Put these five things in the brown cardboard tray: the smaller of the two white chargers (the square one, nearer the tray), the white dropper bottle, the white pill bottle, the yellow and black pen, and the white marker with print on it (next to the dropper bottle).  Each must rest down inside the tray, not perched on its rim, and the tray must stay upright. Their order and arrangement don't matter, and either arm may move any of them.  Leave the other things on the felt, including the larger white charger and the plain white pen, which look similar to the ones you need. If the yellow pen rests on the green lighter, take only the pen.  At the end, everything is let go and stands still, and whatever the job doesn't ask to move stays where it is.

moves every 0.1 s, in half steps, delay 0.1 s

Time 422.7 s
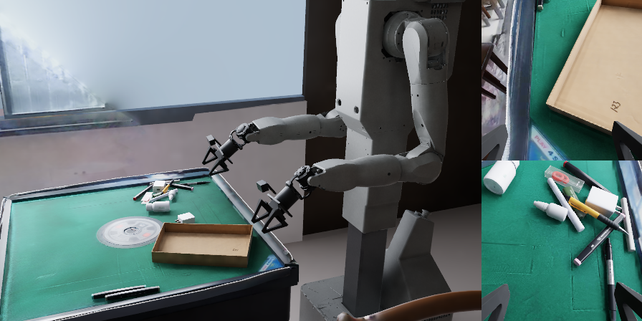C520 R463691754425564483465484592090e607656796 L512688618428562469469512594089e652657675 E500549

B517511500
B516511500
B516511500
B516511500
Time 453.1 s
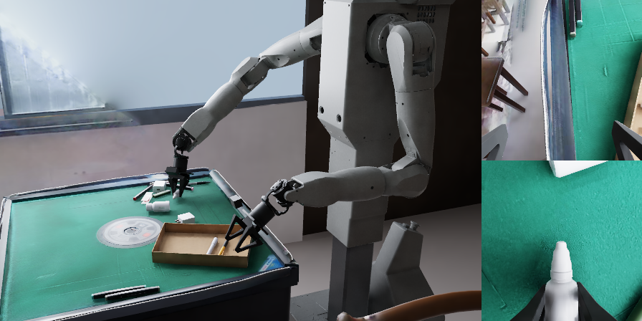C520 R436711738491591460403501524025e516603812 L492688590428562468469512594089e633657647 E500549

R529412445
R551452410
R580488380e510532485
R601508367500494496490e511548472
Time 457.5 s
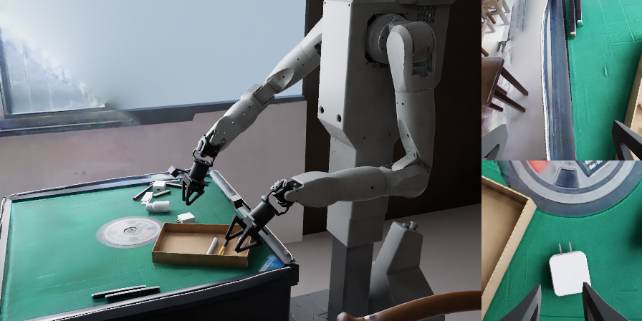C520 R444696689459590489473500596035e523627785 L493688590428562468469512594089e633657647 E500549

R404504594501534498500
R409508587501518498500
R428514567500506500500
R442518557
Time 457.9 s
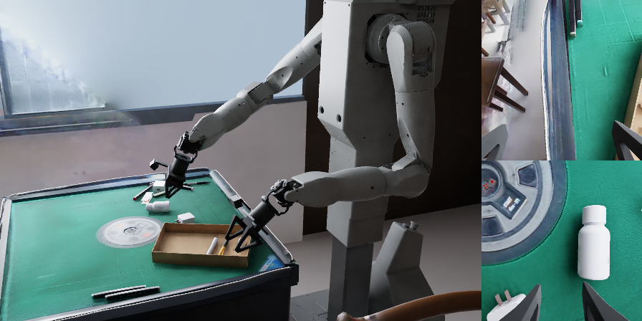C520 R427698704459591495490501600035e521626785 L493688590428562468469512594089e633657647 E500549

R468522535
R485524518
R498520506
R500516500
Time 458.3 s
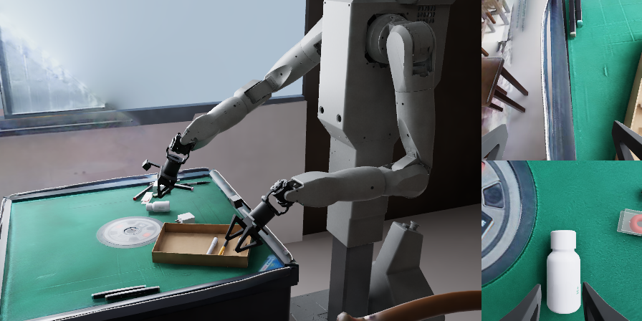C520 R422702710458591496491500600035e519624785 L493688590428562468469512594089e633657647 E500549

R501506498
hold
hold
hold
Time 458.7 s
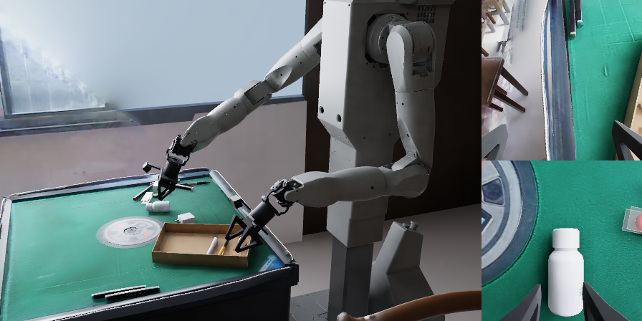C520 R422703709458591496490500600035e519625784 L493688590428562468469512594089e633657647 E500549

R494518504502500501524
R489536507502502501524
R493548506500502500514
R499546497
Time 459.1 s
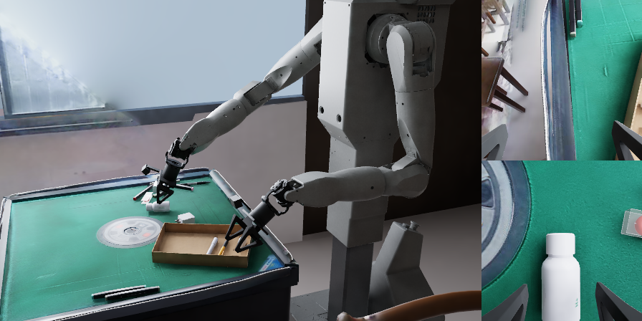C520 R421709711458591497491500600059e519625782 L493688590428562468469512594089e633657647 E500549

R501536498
R503526497
R501516498
R501512498
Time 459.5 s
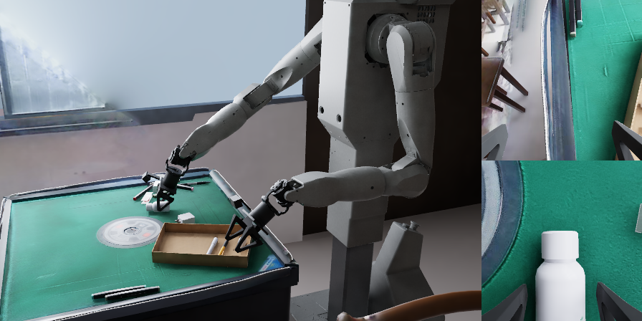C520 R421714710458591496491500600059e520627780 L493688590428562468469512594089e633657647 E500549

R500508500
hold
hold
hold
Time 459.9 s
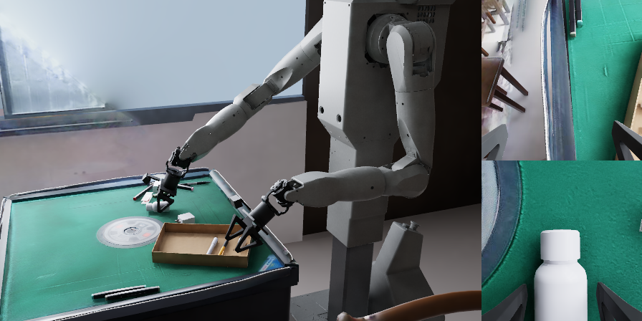C520 R421715711458591496491500600059e520627779 L493688590428562468469512594089e633657647 E500549

R501500498500500500468
R501500498500500500468
R501500498500500500481
R500498500500500500488
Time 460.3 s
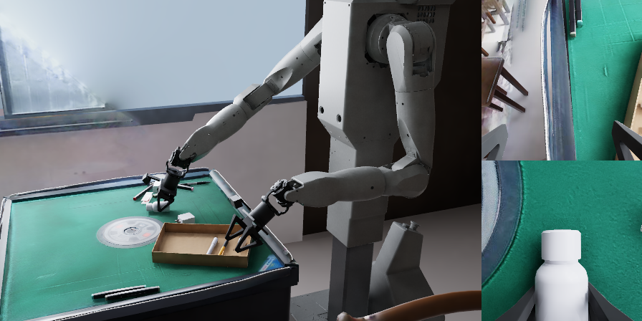C520 R421715710458591496491500600039e520627779 L493688590428562468469512594089e633657647 E500549

R500478500500500500488
R500460500500500500489
R507428481500492500490
R509404471500486500490
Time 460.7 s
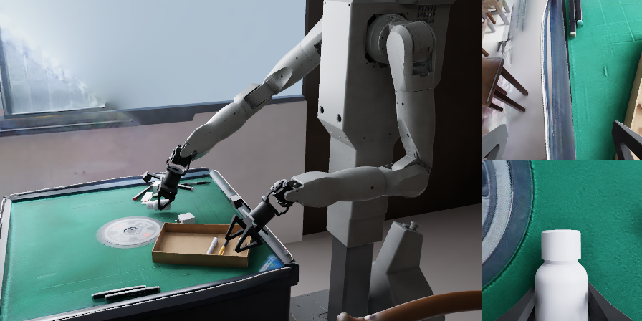C520 R423709708458591496489499599039e519625781 L493688590428562468469512594089e633657647 E500549

R518426436500466500490
R522458408499448502490
R529486406499440502490
R531494413500440500490
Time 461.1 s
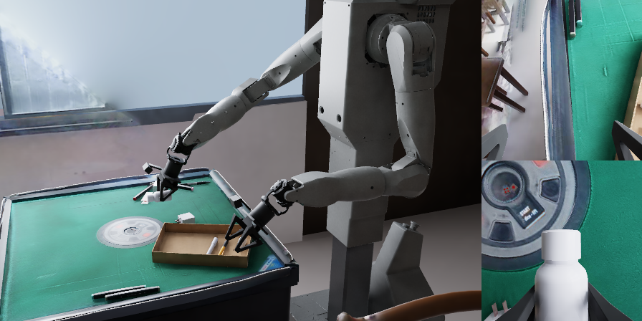C520 R427699693461590482458500591039e515621782 L492688590428562468469512594089e633657647 E500549

R525494424500442500490
R518488425499442502490
R509480424500444504490
R506476421500444504490
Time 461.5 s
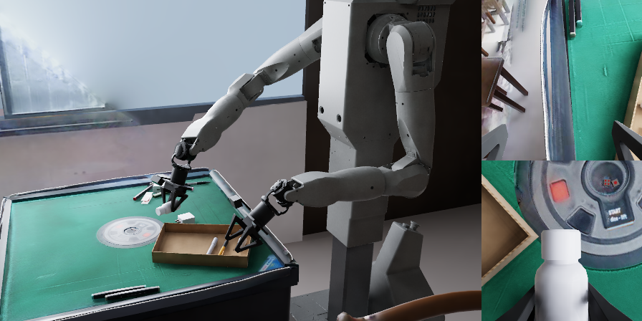C520 R436702677474591468423500564039e508615777 L492688590428562468469512594089e633657647 E500549

R514478407499442502490e448444440
R521482399499442502490e454450425
R526492381499452504490
R530500366497464503490
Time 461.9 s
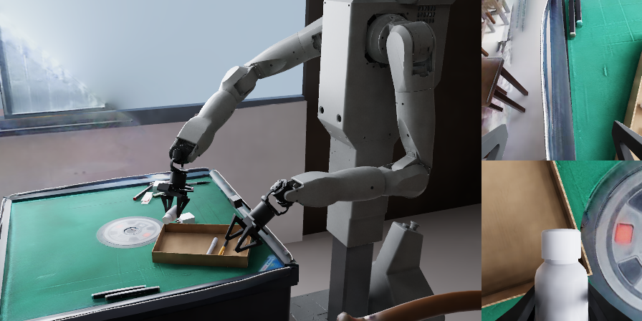C520 R441701661488591461404500530039e502608764 L492688590428562468469512594089e633657647 E500549

R527530395497480501490
R525562439500492500490
R518568481e534546455
R507560509e531542480
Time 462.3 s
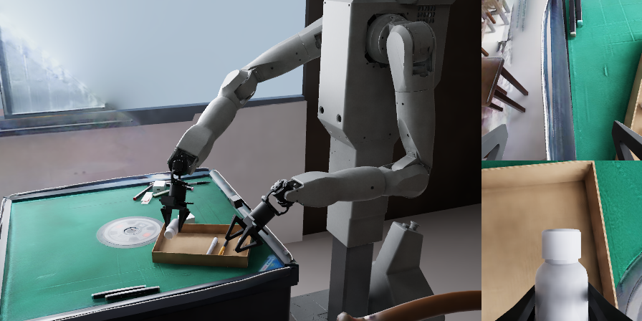C520 R444708643490590458402498520039e503610749 L493688590428562468469512594089e633657647 E500549

R503542514
R504526506
R499506497
R502500494
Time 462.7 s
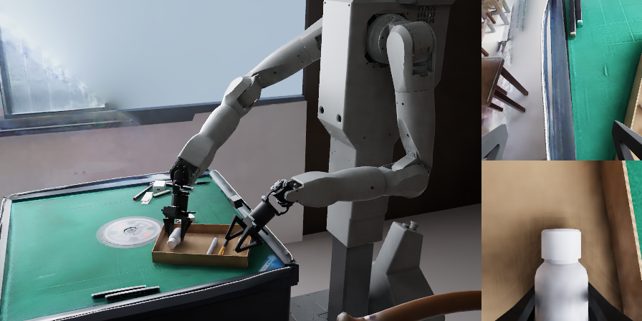C520 R445715647491591459402500522039e506614747 L492688590428562468469512594089e633657647 E500549

R501500496
hold
hold
R501500498498500499522
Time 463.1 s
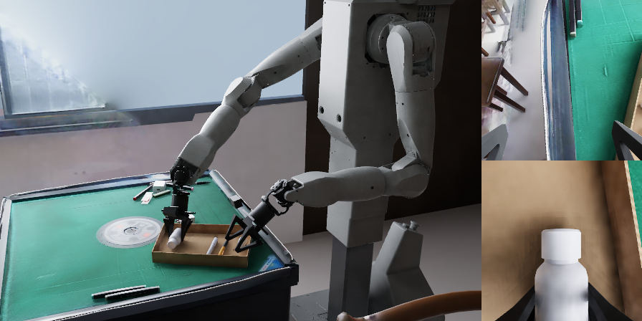C520 R445715646491591459402500521039e506614746 L492688590428562468469512594089e633657647 E500549

R500500500498500499522
R500474500500500500516
R500448500
R500424528500518500500
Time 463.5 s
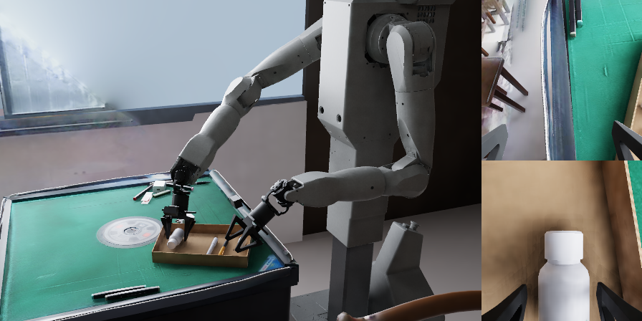C520 R447711645492591459402500520059e506614750 L492688590428562468469512594089e633657647 E500549

R489410556499538502500
R500446590499554497500e527534620
R513492612501560496500
R532532617505564493500e571572594
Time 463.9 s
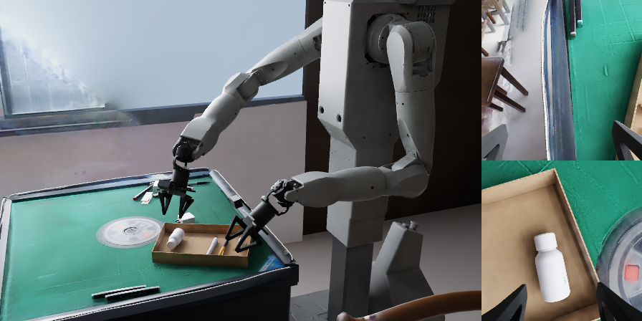C520 R441693654475589461413497550059e507616764 L493688590428562468469512594089e633657647 E500549

R545536613503566493500e578572583
R539524616500568494500e576562580
R532520624500568496500e572550581
R524528612500546496500e551526575
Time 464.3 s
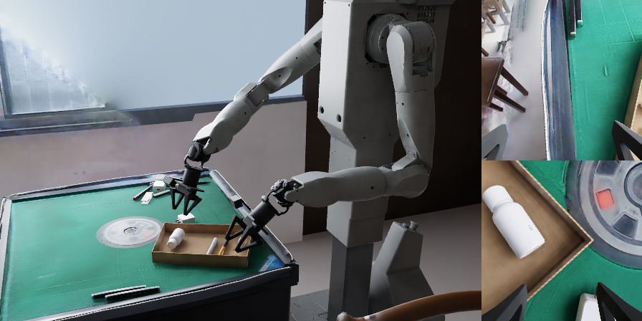C520 R447698672465590474440499580059e518625777 L493688590428562468469512594089e633657647 E500549

R521542596501524496500e533508566
R513542561503508497500
R506532530
R502518507
